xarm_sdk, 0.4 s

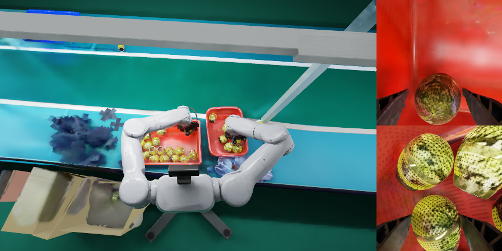R 330 -354 41, -9 -27 -96, 27 92 -28, 55. L 407 -37 46, -4 -18 -98, 0 98 -18, 65. Camera -14 -18 1310, 34 0 -94, -3 -100 -1
right.set_servo_cartesian([329.6, -354.1, 41.3, -163.6, -0.6, 163.7])
right.set_gripper_position(568)
left.set_servo_cartesian([406.8, -37.1, 45.8, -169.3, -2.5, 179.7])
left.set_gripper_position(672)

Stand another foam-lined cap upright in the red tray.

right.set_servo_cartesian([337.1, -309.8, 118.1, -174.1, -0.2, 151.1])
right.set_gripper_position(255)
left.set_servo_cartesian([398.1, -40.8, 118.0, -163.2, 0.0, 179.2])
left.set_gripper_position(675)
